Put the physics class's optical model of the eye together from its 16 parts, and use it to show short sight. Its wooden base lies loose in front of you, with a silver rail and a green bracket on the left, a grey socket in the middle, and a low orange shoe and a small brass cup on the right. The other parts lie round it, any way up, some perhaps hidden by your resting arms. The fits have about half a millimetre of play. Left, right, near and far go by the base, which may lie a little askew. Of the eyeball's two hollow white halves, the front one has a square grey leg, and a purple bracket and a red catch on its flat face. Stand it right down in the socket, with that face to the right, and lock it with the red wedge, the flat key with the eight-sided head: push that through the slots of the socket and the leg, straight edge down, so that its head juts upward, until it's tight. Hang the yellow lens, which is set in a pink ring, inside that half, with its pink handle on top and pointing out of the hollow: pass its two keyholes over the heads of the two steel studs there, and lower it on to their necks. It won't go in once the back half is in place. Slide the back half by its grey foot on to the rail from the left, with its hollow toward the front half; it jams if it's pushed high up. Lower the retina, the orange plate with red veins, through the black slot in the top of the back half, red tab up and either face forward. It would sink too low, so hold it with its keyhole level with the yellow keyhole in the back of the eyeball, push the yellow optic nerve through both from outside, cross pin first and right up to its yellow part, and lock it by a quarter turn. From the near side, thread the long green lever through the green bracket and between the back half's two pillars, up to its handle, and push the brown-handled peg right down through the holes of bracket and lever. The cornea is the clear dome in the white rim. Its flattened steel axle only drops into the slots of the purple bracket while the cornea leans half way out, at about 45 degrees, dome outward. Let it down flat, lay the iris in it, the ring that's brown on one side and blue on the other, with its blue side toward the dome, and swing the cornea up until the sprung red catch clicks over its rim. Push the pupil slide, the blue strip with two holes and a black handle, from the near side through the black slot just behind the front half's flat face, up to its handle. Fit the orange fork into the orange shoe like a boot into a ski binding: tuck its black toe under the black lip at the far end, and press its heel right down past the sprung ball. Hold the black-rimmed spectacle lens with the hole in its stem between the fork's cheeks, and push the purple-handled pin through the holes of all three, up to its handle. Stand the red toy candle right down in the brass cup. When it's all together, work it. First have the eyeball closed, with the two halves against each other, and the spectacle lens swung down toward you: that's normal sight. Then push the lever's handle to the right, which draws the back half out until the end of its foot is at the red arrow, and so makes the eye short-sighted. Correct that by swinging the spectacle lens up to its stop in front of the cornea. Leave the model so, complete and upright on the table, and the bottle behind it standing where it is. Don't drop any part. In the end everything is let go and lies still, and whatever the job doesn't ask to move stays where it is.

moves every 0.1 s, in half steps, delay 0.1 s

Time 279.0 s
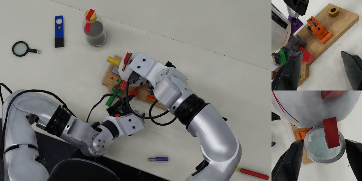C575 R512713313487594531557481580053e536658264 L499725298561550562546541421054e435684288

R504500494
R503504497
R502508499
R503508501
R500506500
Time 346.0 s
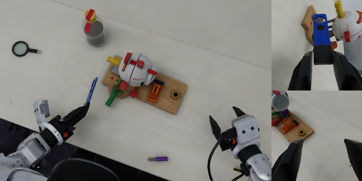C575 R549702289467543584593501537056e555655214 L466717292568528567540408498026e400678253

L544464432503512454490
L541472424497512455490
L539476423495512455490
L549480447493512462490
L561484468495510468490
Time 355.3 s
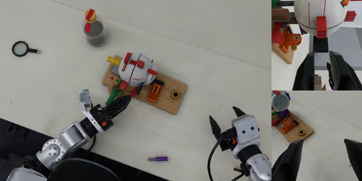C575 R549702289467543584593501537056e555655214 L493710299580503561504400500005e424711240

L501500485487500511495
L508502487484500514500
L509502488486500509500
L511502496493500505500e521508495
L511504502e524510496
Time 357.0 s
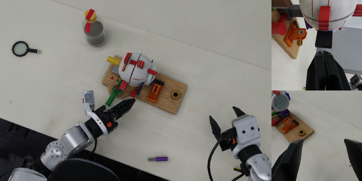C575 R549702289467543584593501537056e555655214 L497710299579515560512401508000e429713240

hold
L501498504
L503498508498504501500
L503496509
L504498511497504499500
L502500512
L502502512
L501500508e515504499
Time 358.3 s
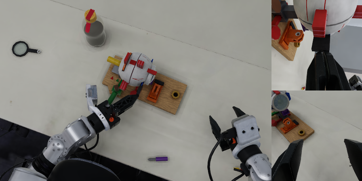C575 R549702289467543584593501537056e555655214 L498710301580515558512401509000e431714242

L496502501
hold
hold
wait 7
L491498493501502502500
L483496483
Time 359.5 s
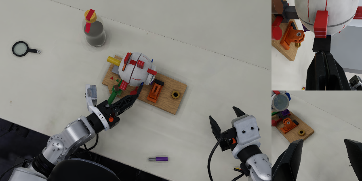C575 R549702289467543584593501537056e555655214 L497710301580515558513401509000e430713243

L476492492506502511500
L475484502510502518500
L474480524514502529500
L477478536516502535500e495496553
L476480547518502538500e498494562
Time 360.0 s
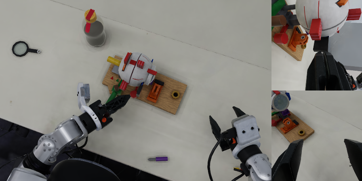C575 R549702289467543584593501537056e555655214 L492707302578524558529404500000e426711246

L474484547516502539500
L464492553514500540514
L456498556512498540507
L447502561510496541517
L446502563510494541512
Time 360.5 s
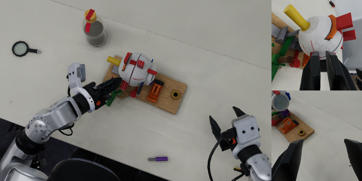C575 R549702289467543584593501537056e555655214 L485705313569539561557419488010e425708260

L438504566508492540524
L432504566506492542516e522488545
L451502547503494527509
L448504544500492525516
L440504547501490527516
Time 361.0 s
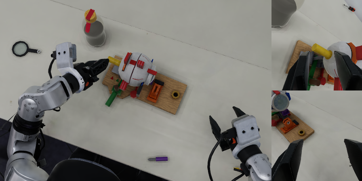C575 R549702289467543584593501537056e555655214 L474706324555552565576436487040e427705268

L444498545502490525509
L437498545500490525517
L434498549499488528516
L436496546500488525509e495472529
L434500540498488524500e500476525
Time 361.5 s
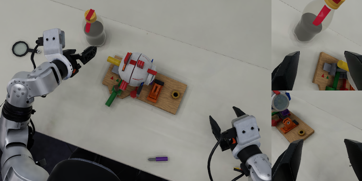C575 R549702289467543584593501537056e555655214 L461707334537563569589456492064e424699274

L425498541496486525500
L423496540496484525500
L422496536493482524500
L420498532491482522500
L423496529493484522500
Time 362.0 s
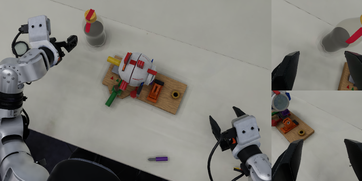C575 R549702289467543584593501537056e555655214 L447707341519570569596472502064e423693278

L419496524490482520500e498470520
L416496519488480519500e498468518
L420494513488480515500
L419510505484480514500
L422522502483480512500
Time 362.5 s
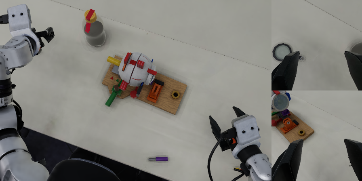C575 R549702289467543584593501537056e555655214 L431708344501578563598487515064e421687281

L433522502485482512500
L444534496486482509500
L455542493489486504500
L457542492491486503500
L462534494492488503500
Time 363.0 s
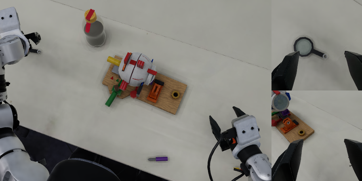C575 R549702289467543584593501537056e555655214 L420718342489585552596496526064e419685281

L474516499496490501500
L476514498496490501500
L478512499496492501500
L478512499496492501500
L481510500498494501500
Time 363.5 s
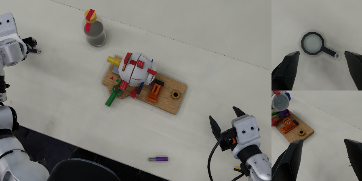C575 R549702289467543584593501537056e555655214 L416724340485587547595500530064e419685280

L482504502500494500500
L482504502500494500500
L481504500498492501500
L482504502500492500500
L486498503
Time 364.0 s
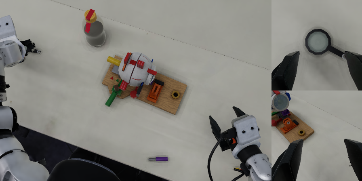C575 R549702289467543584593501537056e555655214 L414727339484588544594501533064e419685280

L491492505
L493490505
L493490505
L494490506
L496490506
L495490504
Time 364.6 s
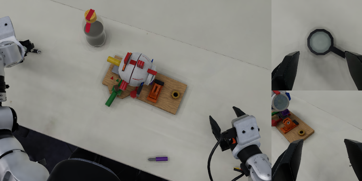C575 R549702289467543584593501537056e555655214 L413727340484588545594500534064e418685280

L497492503
L499496503
hold
hold
hold
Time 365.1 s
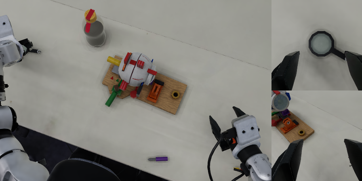C575 R549702289467543584593501537056e555655214 L412726340483588545594500535064e419685280

L498512507
L498524511
L495528510
L496528508
L502526506
L501526504
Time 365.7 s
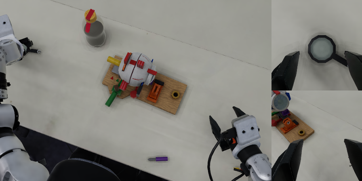C575 R549702289467543584593501537056e555655214 L411730342483587546594500535064e420684282

L501524504
L503520503497502499500
L503520501
L503522501
L504518501
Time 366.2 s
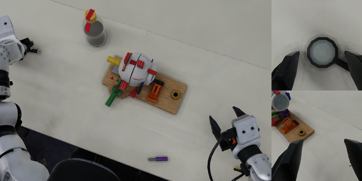C575 R549702289467543584593501537056e555655214 L411734343484588545594499535064e421683283

L504512499498500501492
L504508499498500501492
L506506498498502501494
L506506498
L506506500
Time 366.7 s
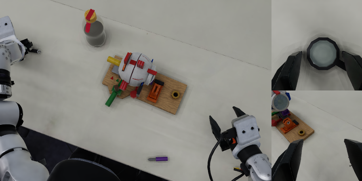C575 R549702289467543584593501537056e555655214 L411734343484588545594499535056e422684283

L504504499
L502502499500500500460
L502500499500500500460
L502500499500500500460
L502502499500500500460
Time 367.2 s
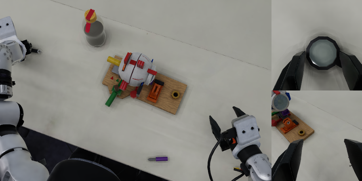C575 R549702289467543584593501537056e555655214 L411735343483588545594500535047e422684283

L502502499499500498460
hold
hold
hold
hold
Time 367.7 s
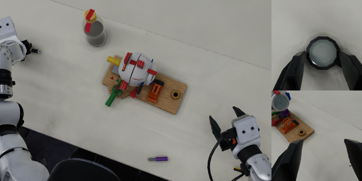C575 R549702289467543584593501537056e555655214 L411735343484588545594500535047e422684283

L500486500
L500470500
L508454493502506499490
L513444489508512499490
L532452476512526498490
L546456469516536497490
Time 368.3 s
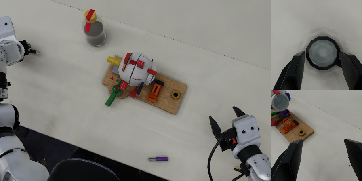C575 R549702289467543584593501537056e555655214 L413729340486588545596500529047e418685279

L555458464518542498490
L560456464522544496490
L559456462522544496490
L558458460520544497490
L558458459520544497490
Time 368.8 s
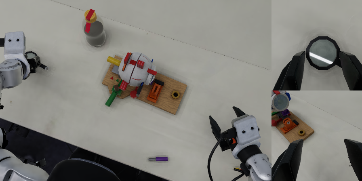C575 R549702289467543584593501537056e555655214 L424725329503583556600498498047e410690268

L555462457518544498490
L552462456518544498490e470486456
L552462456518542498490e470482457
L551464457520542497490
L555464457520542495490
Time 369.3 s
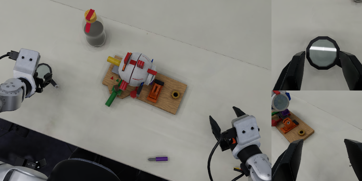C575 R549702289467543584593501537056e555655214 L438719317527577558592497461047e405689258

L549466459521540499490
L552468456519540500490
L557476457516540503490
L563484457515538505490
L546492467510526505490
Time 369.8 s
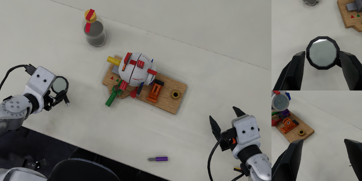C575 R549702289467543584593501537056e555655214 L449715308543571556578502437047e403688255

L549496464507526508490
L554498462505528509490
L552502461503526508490
L551508457501526508490
L556508455501528510490
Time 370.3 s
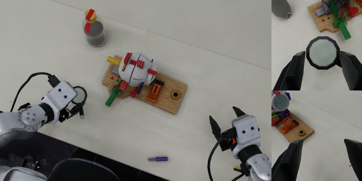C575 R549702289467543584593501537056e555655214 L461713301551570550563510423047e405688260

L551508459501526510490
L551512452500528511490
L554514449498528511490e527488554
L550512455500526511490e529488551
L550524455489520512490
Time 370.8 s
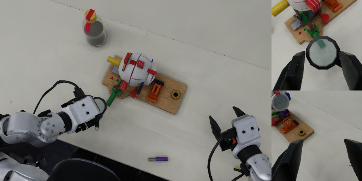C575 R549702289467543584593501537056e555655214 L476712292557571541541519411047e412687272

L558532459486516514490
L552532467485514512490
L545548476478504516490
L547554490474496517490e560468551
L555552493472494516490
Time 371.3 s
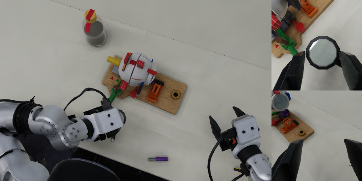C575 R549702289467543584593501537056e555655214 L489718287554579529532513406047e425685283

L544558491472492516490
L535554492475492513490e550494521
L531542498482492510490e543500513
L526532501486492507490
L523524500489494504490
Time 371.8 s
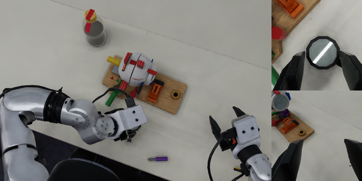C575 R549702289467543584593501537056e555655214 L496727286546587519534503406047e434682289

L517516505494496502490
L510514503
L508514504
L510514503499498498490
L510512503
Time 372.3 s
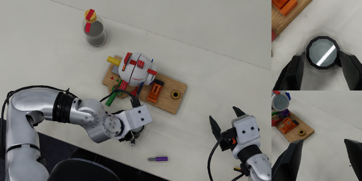C575 R549702289467543584593501537056e555655214 L497732286544588517535501406047e437685289

L510510503
L508504504e504518492
L508500504e504516494
L508494504
L509492507
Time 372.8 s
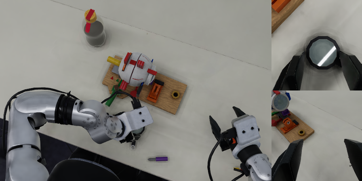C575 R549702289467543584593501537056e555655214 L497734285544588516535500406047e438687288

L508494504
L508494504
L505496502
L503498501
hold
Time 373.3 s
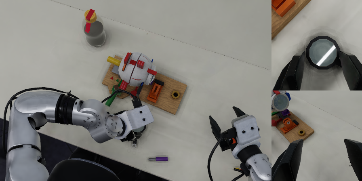C575 R549702289467543584593501537056e555655214 L498733286545588517536500407047e438687288

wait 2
L500504500499500503490
L500510500
L500514500
L498516501499502503490
L497512499
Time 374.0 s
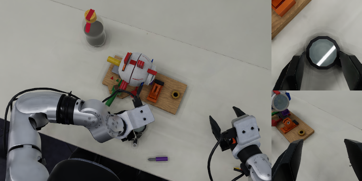C575 R549702289467543584593501537056e555655214 L498735286544588517536500407047e438688288

L497508499
L499504496
L497504497
L497504497
L497504497
L497504497
L500500500500500500490
hold
L500498500
L500496500
hold
R489500493498494494500 L500496500500500500514
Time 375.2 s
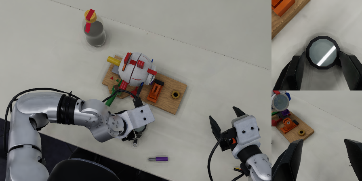C575 R549702289467543584593501537056e555654214 L498735286544588517536500407047e438688288

R478502486493488487500 L500496500500500500513
R462502477490478478500 L496484499500500500511
R451504470488474472500 L489470500
R447500470489470470500 L468456507502502493500
R445502471488470470500 L453448517504504486500
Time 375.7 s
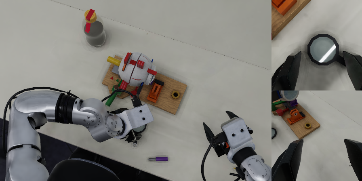C575 R542702283463555575586489551056e553649212 L494730287545588517536500407058e433685287

R460502482491478480500 L463458515504506486500
R466502482491482482500 L465462514505508483500
R468502482493482481500 L455464522505508483500
R465500478493480479500 L438462535509506482500
R464502481493480479500 L445456532509510478500e419464444
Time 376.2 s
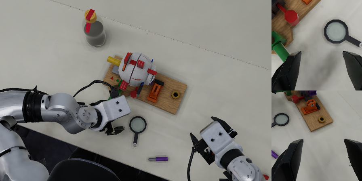C575 R534702279461565566575481563056e550645212 L482724291554583516533497405058e418677281

R466502480491480480500 L447454536509510478500e424456435
R466502482491480480500 L448450539511510477500
R470502487490480478500 L448448544514510478500
R470502492490480478500 L444450541513510476500
R472502493492480477500 L445450543513510476500
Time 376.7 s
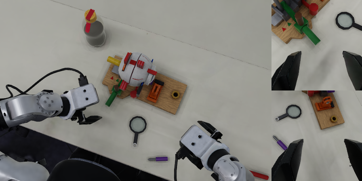C575 R528702276462573556563477574056e550644212 L469717297565575515528495404058e406666269

R473502495492480477500 L443450543513510476500
R475502496491480475500 L442450541513510476500
R478502499492482477500 L438454541512508479500
R480502498490480472506 L435458540510508480500
R478504497488478466506 L433462538509506482500
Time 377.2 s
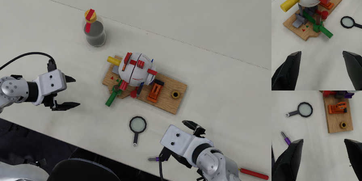C575 R520702276464581546547473584059e554652219 L457708304577562514520497402058e404655262

R477506495487478462506 L452474527507502489500
R485514488482480460500 L472486516
R485520486479482463500e480490605 L487496507
R481516488479480465500e466478603 L487498507
R476520487477480466500 L489498506
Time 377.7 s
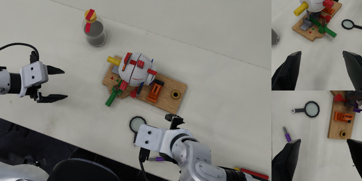C575 R512701276477591534520470593064e554659240 L452705307581557514518498402058e404655262

R476522492480480467500 L493498505
R480532503484480465500 L497500503
R483542512484478465500
R481554519484476465500
R482556532488476466500
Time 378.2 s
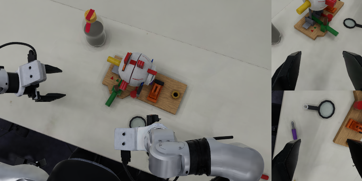C575 R505707277494598518495481598064e541655258 L451705308580558515519499402058e404655262

R480560533489476468500
R483554536491476469500e423482540
R491536529496484478500e443482524
R494530525495486480500
R492530520496488482500
